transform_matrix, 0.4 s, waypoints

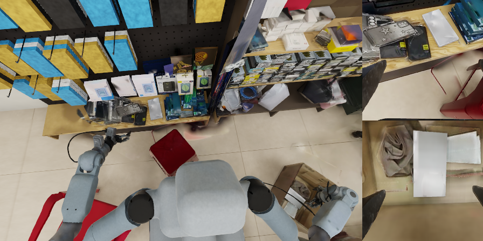R -92 -746 217, -5 -7 -100, -72 69 -1, 101. L 406 388 438, 70 -28 -66, -30 -95 9, 101. Camera 52 55 1445, 35 -2 -94, -10 -100 -1
right matrix: -0.688 -0.724 -0.052 -0.092 -0.721 0.690 -0.070 -0.746 0.087 -0.010 -0.996 0.217; gripper: 0.101
left matrix: 0.654 -0.296 0.696 0.406 -0.135 -0.951 -0.278 0.388 0.744 0.088 -0.662 0.438; gripper: 0.101

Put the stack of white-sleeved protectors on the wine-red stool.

right matrix: -0.681 -0.730 -0.054 -0.091 -0.726 0.683 -0.081 -0.750 0.096 -0.016 -0.995 0.294
left matrix: 0.740 -0.206 0.640 0.475 -0.072 -0.971 -0.230 0.333 0.669 0.124 -0.733 0.376
